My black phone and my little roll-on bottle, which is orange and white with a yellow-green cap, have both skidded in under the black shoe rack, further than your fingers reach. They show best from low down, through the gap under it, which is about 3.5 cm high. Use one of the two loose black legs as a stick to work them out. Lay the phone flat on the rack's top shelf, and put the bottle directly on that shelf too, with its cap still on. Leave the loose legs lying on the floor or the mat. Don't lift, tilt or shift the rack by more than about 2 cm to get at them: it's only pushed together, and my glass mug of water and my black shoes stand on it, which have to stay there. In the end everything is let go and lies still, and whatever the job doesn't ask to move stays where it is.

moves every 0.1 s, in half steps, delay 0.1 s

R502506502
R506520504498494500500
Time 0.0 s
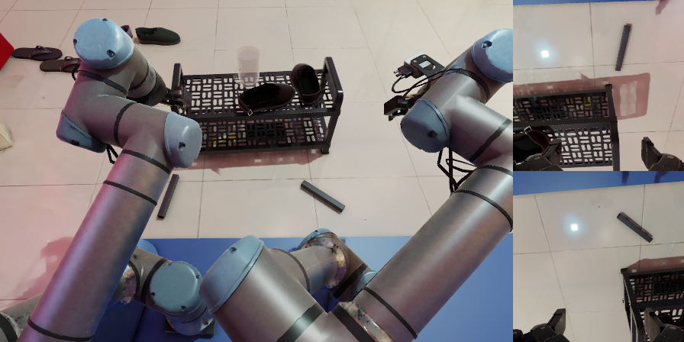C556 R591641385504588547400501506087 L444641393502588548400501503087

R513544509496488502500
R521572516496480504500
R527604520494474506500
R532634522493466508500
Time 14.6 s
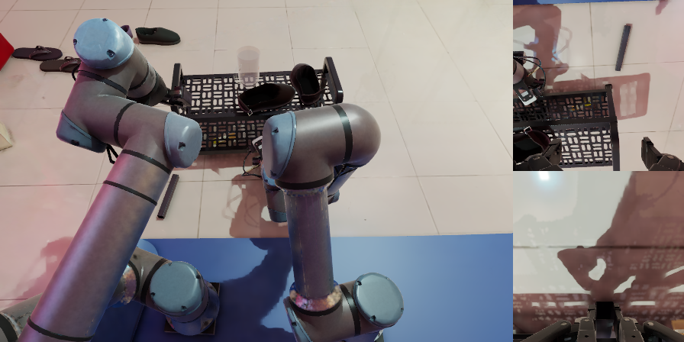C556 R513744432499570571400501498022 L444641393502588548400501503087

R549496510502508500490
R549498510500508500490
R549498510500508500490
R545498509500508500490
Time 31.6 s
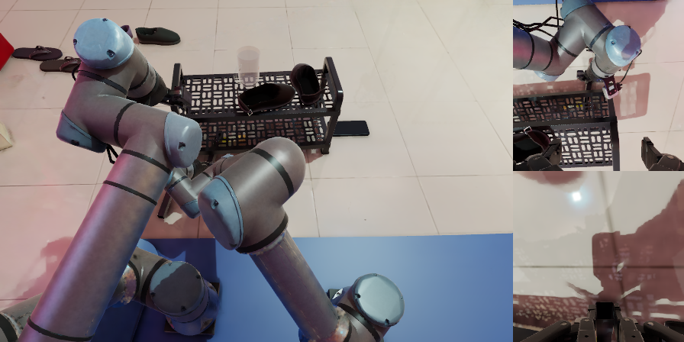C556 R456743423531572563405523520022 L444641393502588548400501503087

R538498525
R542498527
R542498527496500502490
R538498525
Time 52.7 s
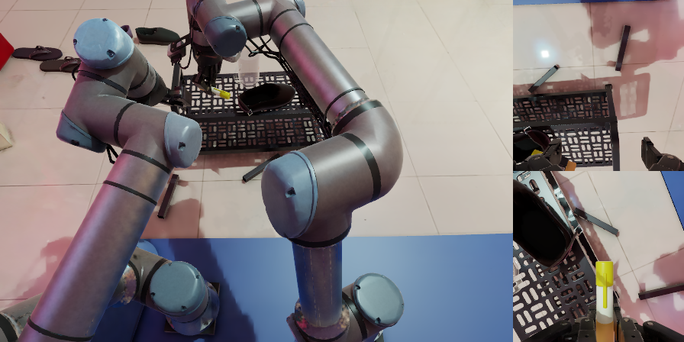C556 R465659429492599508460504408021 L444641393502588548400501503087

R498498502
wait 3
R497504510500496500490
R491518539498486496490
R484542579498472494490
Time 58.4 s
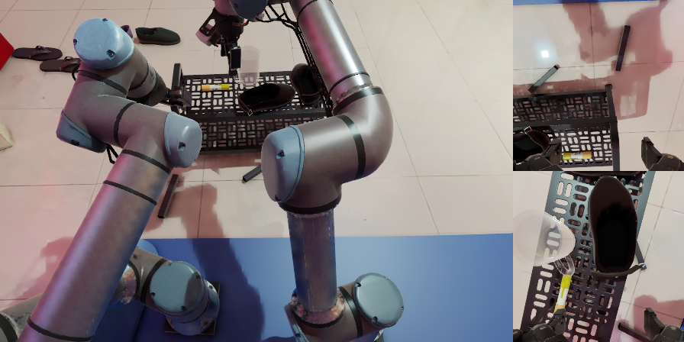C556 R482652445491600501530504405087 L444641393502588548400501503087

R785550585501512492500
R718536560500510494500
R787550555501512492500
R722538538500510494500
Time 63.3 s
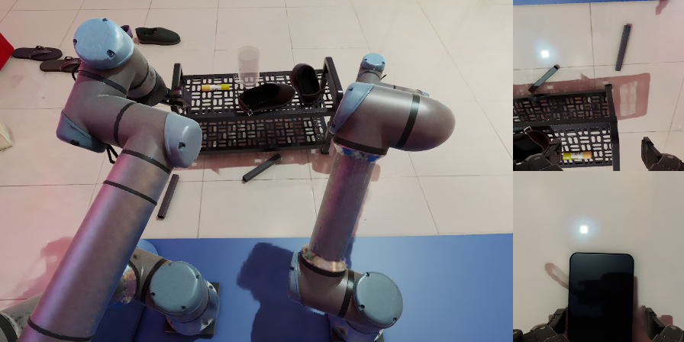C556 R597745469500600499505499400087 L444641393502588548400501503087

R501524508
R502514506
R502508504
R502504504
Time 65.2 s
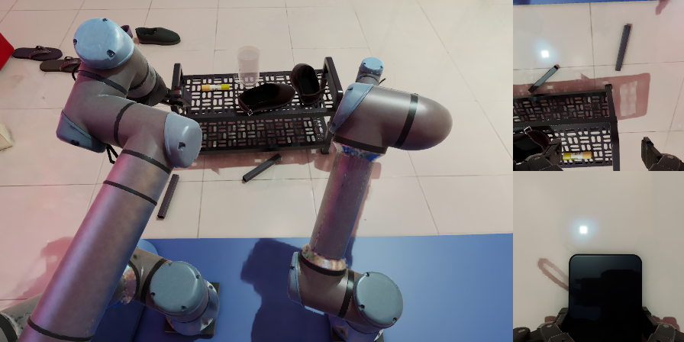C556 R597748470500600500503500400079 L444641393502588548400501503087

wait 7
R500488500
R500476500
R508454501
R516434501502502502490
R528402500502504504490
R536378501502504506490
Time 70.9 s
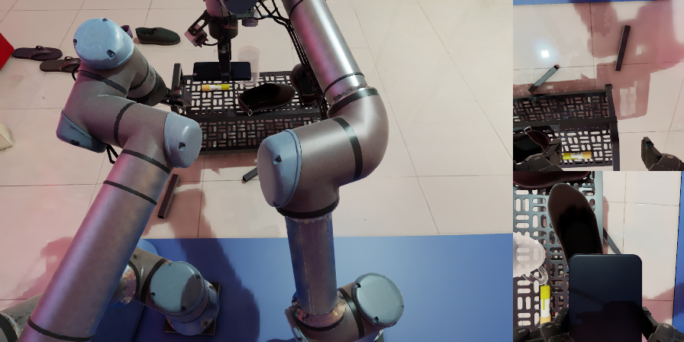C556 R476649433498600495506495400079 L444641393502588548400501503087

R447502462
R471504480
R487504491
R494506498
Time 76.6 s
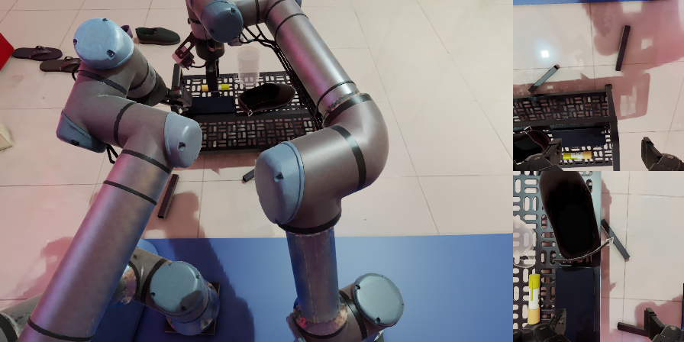C556 R471657428501600500507500400087 L444641393502588548400501503087

R520472467
R513482481
R509488489
R504492494
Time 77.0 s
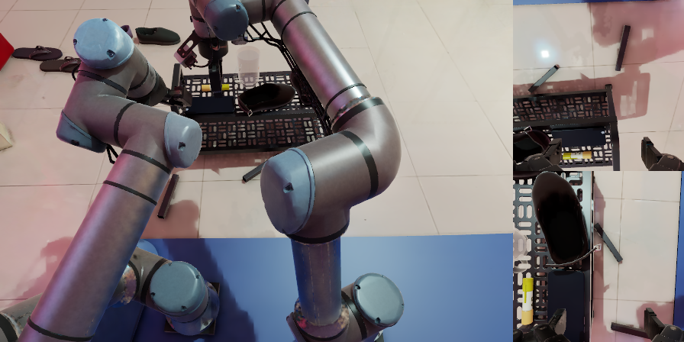C556 R473654425501600500507500400087 L444641393502588548400501503087

R504494496
R502496498
R502496498
hold
hold
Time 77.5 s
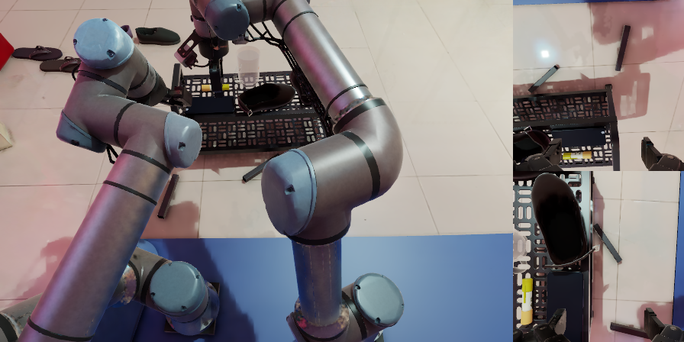C556 R473653424501600500507500400087 L444641393502588548400501503087

hold
hold
hold
hold
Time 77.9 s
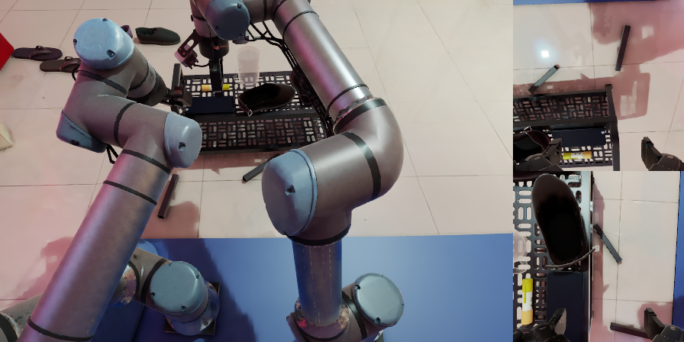C556 R473653424501600500507500400087 L444641393502588548400501503087

hold
hold
hold
hold
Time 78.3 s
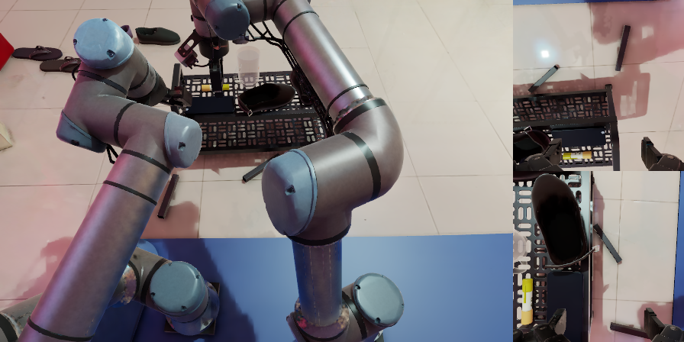C556 R473653424501600500507500400087 L444641393502588548400501503087

hold
hold
hold
hold
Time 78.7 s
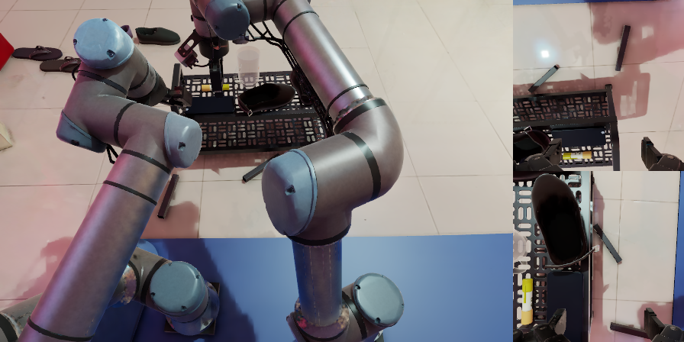C556 R473653424501600500507500400087 L444641393502588548400501503087

done
